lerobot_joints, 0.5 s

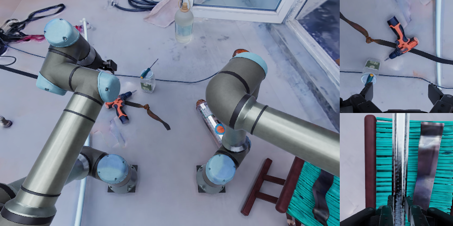R joints -41 -108 93 -78 -85 -94, -122 -602 413, 4 -8 -100, 60 80 -4, 22. L joints 72 -126 113 -103 -82 -15, 373 287 408, 45 1 -89, 1 100 1, 87. Camera -186 2 964, 53 -2 -85, 0 -100 2
{"right_j1.pos": -41.4, "right_j2.pos": -108.0, "right_j3.pos": 93.1, "right_j4.pos": -77.9, "right_j5.pos": -85.2, "right_j6.pos": -93.7, "right_grip.pos": 25, "left_j1.pos": 71.7, "left_j2.pos": -126.1, "left_j3.pos": 113.2, "left_j4.pos": -103.3, "left_j5.pos": -82.0, "left_j6.pos": -15.1, "left_grip.pos": 100}

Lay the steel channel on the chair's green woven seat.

{"right_j1.pos": -42.6, "right_j2.pos": -107.7, "right_j3.pos": 94.4, "right_j4.pos": -79.6, "right_j5.pos": -85.2, "right_j6.pos": -94.7, "right_grip.pos": 0, "left_j1.pos": 71.7, "left_j2.pos": -126.1, "left_j3.pos": 113.2, "left_j4.pos": -103.3, "left_j5.pos": -82.0, "left_j6.pos": -15.1, "left_grip.pos": 100}
